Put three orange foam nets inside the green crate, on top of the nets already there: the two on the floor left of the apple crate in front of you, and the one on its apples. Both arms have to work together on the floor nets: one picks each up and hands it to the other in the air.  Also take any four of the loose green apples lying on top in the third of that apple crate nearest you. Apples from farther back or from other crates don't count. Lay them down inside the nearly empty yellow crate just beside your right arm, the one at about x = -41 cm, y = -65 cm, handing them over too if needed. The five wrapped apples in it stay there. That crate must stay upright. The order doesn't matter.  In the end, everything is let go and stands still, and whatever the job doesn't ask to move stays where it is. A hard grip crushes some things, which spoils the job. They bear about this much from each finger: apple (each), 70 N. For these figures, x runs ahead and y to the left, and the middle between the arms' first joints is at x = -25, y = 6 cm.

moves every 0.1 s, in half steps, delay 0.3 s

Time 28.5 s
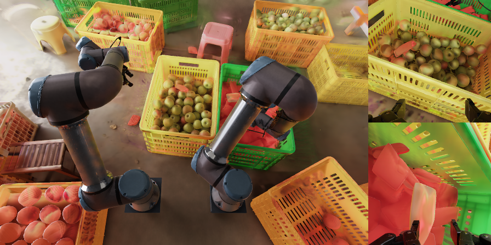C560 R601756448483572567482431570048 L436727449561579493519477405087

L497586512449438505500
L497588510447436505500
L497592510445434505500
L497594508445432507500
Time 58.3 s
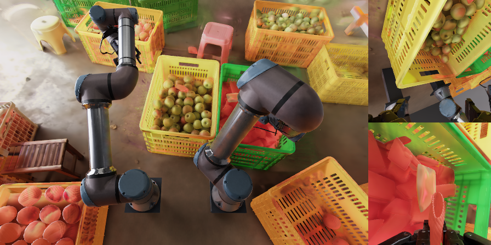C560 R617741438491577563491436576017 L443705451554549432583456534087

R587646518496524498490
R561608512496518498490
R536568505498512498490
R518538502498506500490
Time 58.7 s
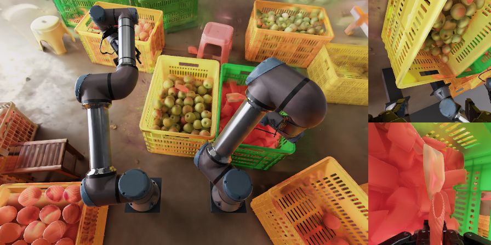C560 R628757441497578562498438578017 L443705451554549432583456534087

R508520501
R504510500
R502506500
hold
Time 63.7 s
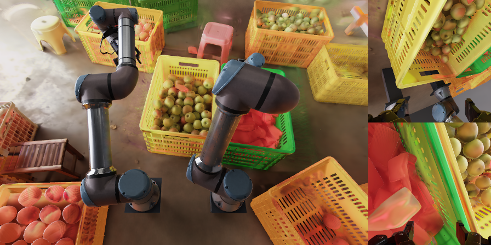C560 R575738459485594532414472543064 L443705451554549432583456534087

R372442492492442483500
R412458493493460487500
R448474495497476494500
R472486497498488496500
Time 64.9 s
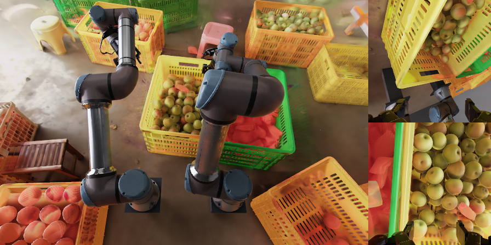C560 R549726458487597520401486504064 L443705451554549432583456534087

R452558540493458489500
R420596559490436483500
R389630572486414477500
R364658575484398474500
R348676572482390474500
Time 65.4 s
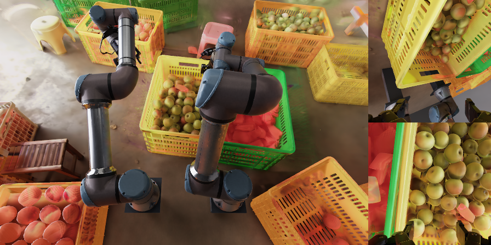C560 R545730462488598517401489494064 L443705451554549432583456534087

R346678559482392474500
R359666545482404478500
R389634529486424483500
R424592515489450489500
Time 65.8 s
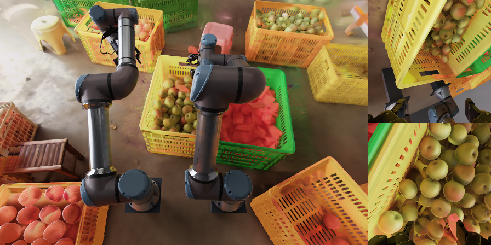C560 R529748471494600507412498453064 L443705451554549432583456534087

R455558506493470493500
R478534502496486498500
R490520499498494500500
R496514500
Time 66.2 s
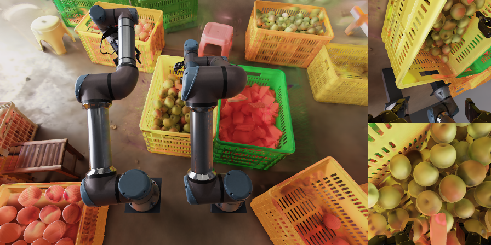C560 R516762475500600501429500430064 L443705451554549432583456534087

R498510498
R500508500
R500504500
hold
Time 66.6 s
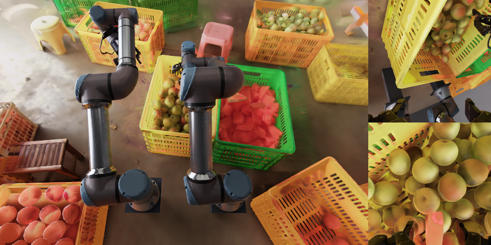C560 R515764475500600500431500428064 L443705451554549432583456534087

hold
hold
R502510502
R503522506
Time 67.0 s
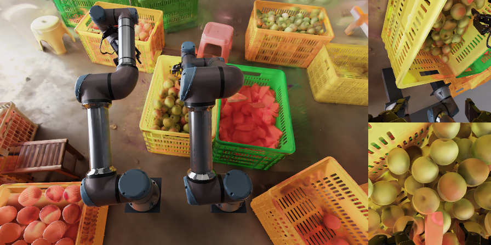C560 R515764475500600500431500428064 L443705451554549432583456534087

R503528508
R503536506
R502540504
R502544502
R502546502
R502548500
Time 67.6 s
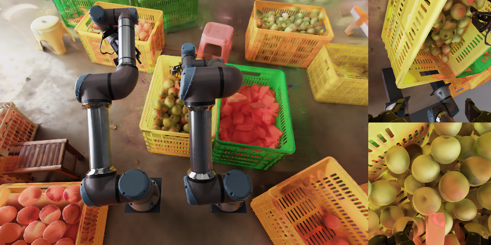C560 R515768475500600500431500428064 L443705451554549432583456534087

R502550498
R502546498
R500536498
R500524498
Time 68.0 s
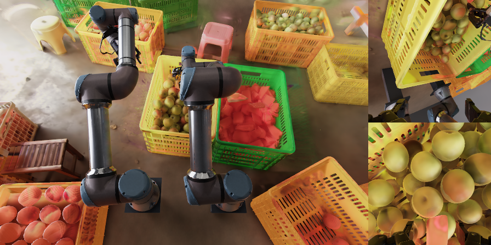C560 R515773476500600500431500428064 L443705451554549432583456534087

R500514498500500498470
R500508498500500498470
R500504498500500500470
hold
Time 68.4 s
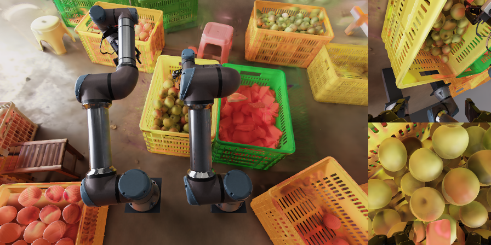C560 R515777476500600500431500428064 L443705451554549432583456534087

R500500500500500500483
hold
R500492496
R500490496
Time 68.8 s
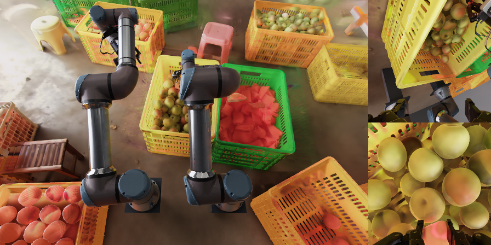C560 R515778475500600500431500428034 L443705451554549432583456534087

R500492496
R500492496
R500492498
R500492498
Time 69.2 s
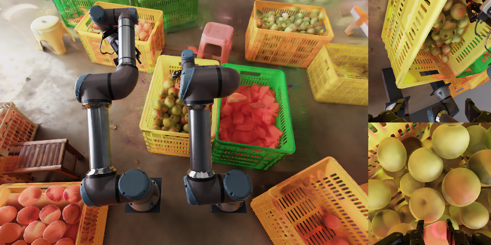C560 R515778475500600500431500428034 L443705451554549432583456534087

R500484498
R500474498
R500462498498500500466
R498452500500500500466
R500446502500500500466
R500442504
R500440504500500500473
R500440504500500500473
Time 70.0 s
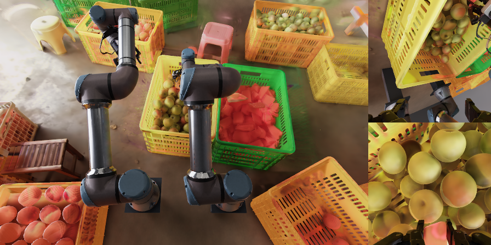C560 R516774474500600499431500428028 L443705451554549432583456534087

R500448504500500500473
R500460504
R500470504
R500478502
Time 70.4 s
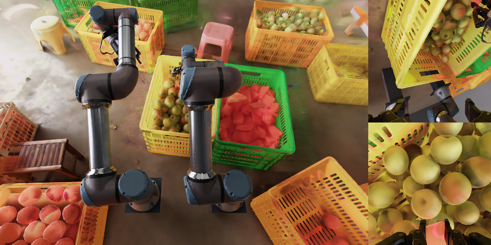C560 R515769475500600499431500428028 L443705451554549432583456534087

R500484502
R500486502
R500488502
R500490502
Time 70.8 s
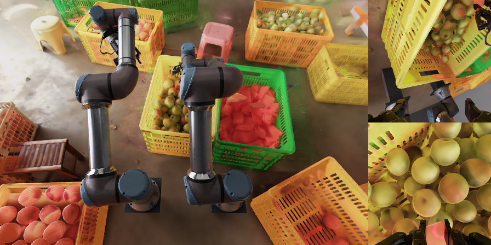C560 R515766475500600499431499428028 L443705451554549432583456534087

R500494502
R500496502
hold
hold
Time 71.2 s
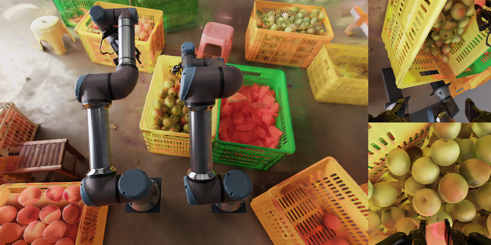C560 R515765475500600499431500428028 L443705451554549432583456534087

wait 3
R510484497502508500490
R541440488504528498490
R579384474506554499490
R615338457508576497490
R626322442510586497490
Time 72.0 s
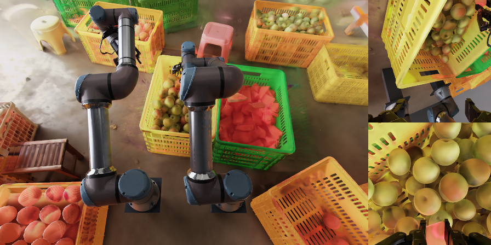C560 R516764475500600500430500429028 L443705451554549432583456534087

R612344443508576497490
R581390456506556497490
R549434469504534498490
R528466483502518498490
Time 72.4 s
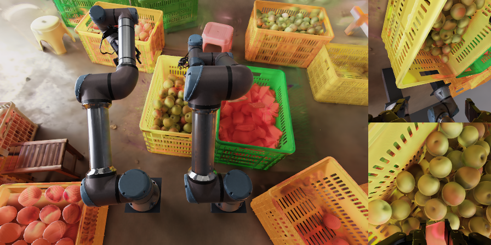C560 R529745470502600503412503454028 L443705451554549432583456534087

R513484489500510500490
R509494495
R504498496
hold
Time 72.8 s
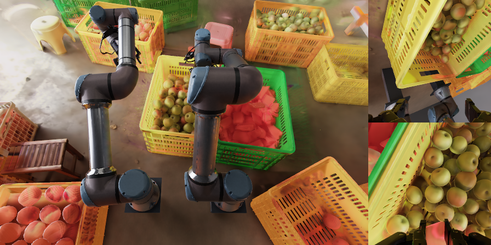C560 R534737467503600505406505466028 L443705451554549432583456534087

hold
hold
R519498494502504500490
R573486471504520498490
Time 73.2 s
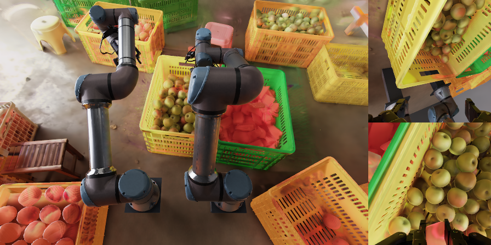C560 R535736466503600504405505468028 L443705451554549432583456534087

R647470434508544499490
R722458385512570497490
R695464396510562499490
R725462351514578497490
R664474383510560497490
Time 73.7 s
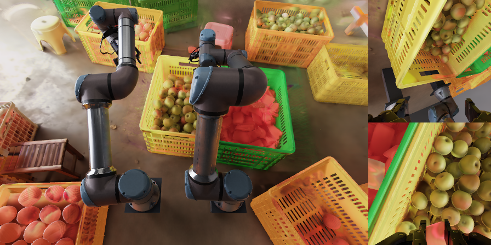C560 R546734461504600506402505479028 L443705451554549432583456534087

R688476339512574497490
R694482302514586497490
R655488332512570497490
R647494315514576497490
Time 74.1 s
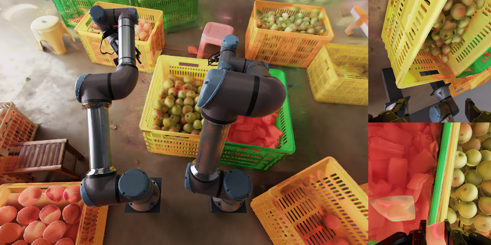C560 R571730446507599509401506509028 L443705451554549432583456534087

R620500323513570495490
R595504348510558497490
R563504392506542497490
R537504433504526498490
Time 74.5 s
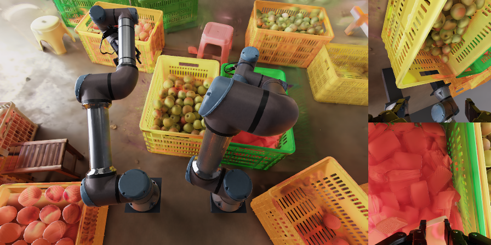C560 R591728424511599511409506540028 L443705451554549432583456534087

R519502466502514498490
R510500485502506498490
R505500494
hold
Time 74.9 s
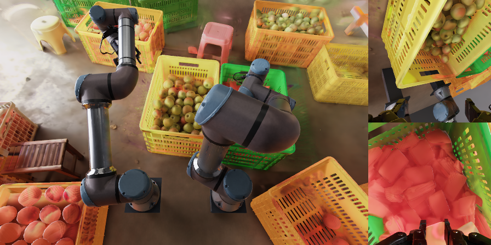C560 R598729411514598512417505556028 L443705451554549432583456534087

hold
hold
R504508502500502500490
R512532501500508500490
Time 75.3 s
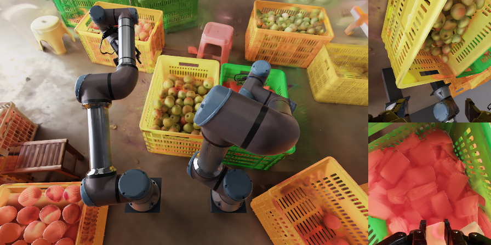C560 R599729410515598512418506557027 L443705451554549432583456534087

R526568501502516500490
R538608498504526500490
R547644491506536501490
R552670479508542499490
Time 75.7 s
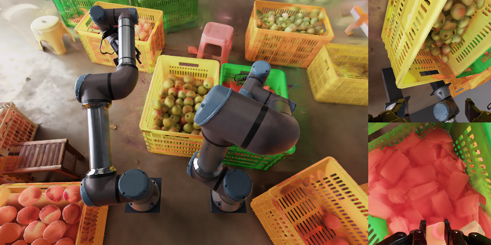C560 R600730410516598512419506558027 L443705451554549432583456534087

R550684465508548499490
R543684452510550499490
R534674441510550499490
R524654436508546499490
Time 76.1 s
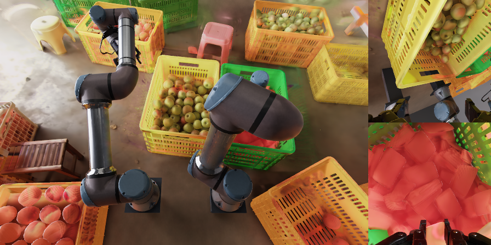C560 R606748409518598513429504570027 L443705451554549432583456534087

R516626439508540499490
R509592451506530499490
R503560466504518500490
R500536480502510500490
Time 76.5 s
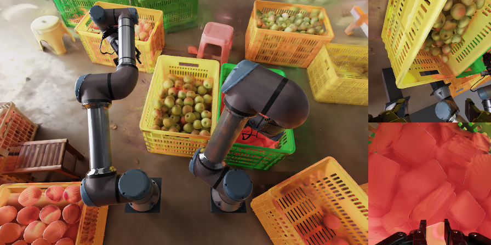C560 R610768402521597513444501583027 L443705451554549432583456534087

R499520490
R498512496
R498506498
R498504498
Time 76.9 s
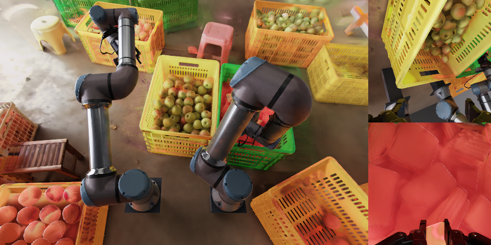C560 R611775398523596513451500587027 L443705451554549432583456534087

R500504500
R500502500498500502522
R500500500500500500522
R500500500500500500522
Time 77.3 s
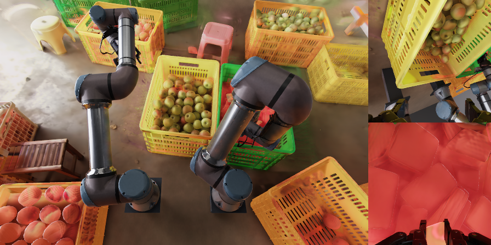C560 R611775398523597513451500587027 L443705451554549432583456534087

R500498500500500500522
R500490500500500500517
R500480500
R500468502500500500532
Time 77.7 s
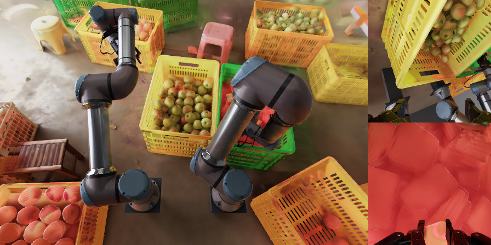C560 R610775398523597513451500587048 L443705451554549432583456534087

R502458502500500500532
R502452502500500500532
R502448502500500500532
R502458502500500498519
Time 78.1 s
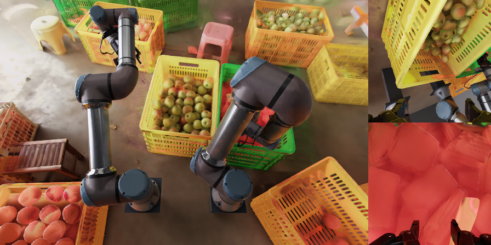C560 R610773398522597512451500587049 L443705451554549432583456534087

R502470502
R500480502
R500488502
R500492502
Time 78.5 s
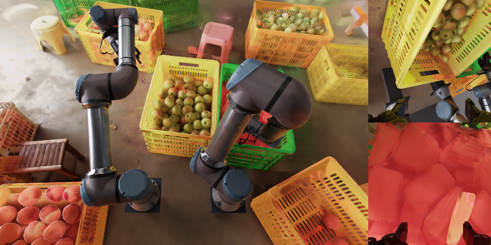C560 R611768398522597512451501587081 L443705451554549432583456534087

R500496502
hold
hold
hold
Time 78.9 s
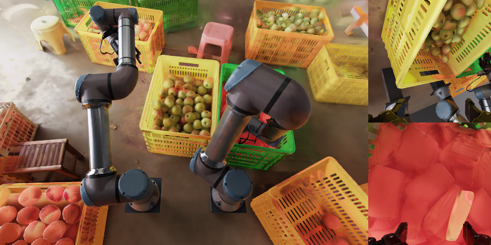C560 R611767398523597512451501587081 L443705451554549432583456534087

hold
R496494504
R481474514500498502500
R457444528500494504500
R430408541499490506500
R405378547499488506500
R385356545497486508500
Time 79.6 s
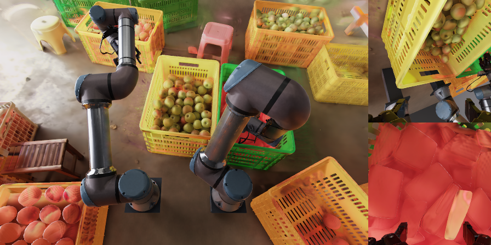C560 R609765399523597512451501587081 L443705451554549432583456534087

R376350534497486506500
R381360523497488506500
R405388511498490504500
R433424504498494504500
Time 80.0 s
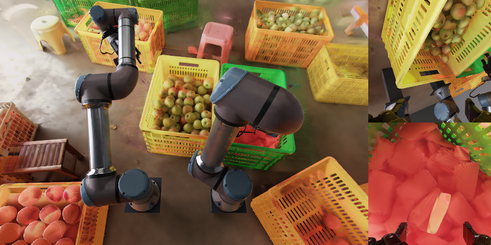C560 R598750405520597513446500584081 L443705451554549432583456534087

R462454500
R480476498
R490488499
R496494500
